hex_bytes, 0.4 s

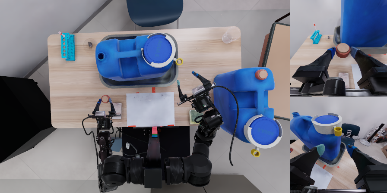R 130 802 59, -47 26 84, 87 -3 49, 63. L -250 992 -41, -2 24 97, 100 0 2, 43. Camera 1214, -4 100 -3, 100 4 0

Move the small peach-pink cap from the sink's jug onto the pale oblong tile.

89784D7F68808378335795C083B76D7A57FB80B9D9
